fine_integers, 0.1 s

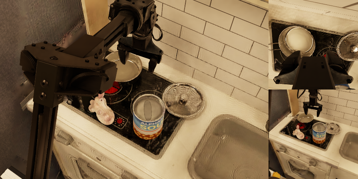R 410 102 79, -1 4 -100, 20 -98 -4, 55. Camera 19 -152 640, 47 32 -82, 56 -83 0
41014,10194,7871,-30825,-3155,23,5501

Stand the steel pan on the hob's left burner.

40837,9901,8264,-30900,-3173,221,5561
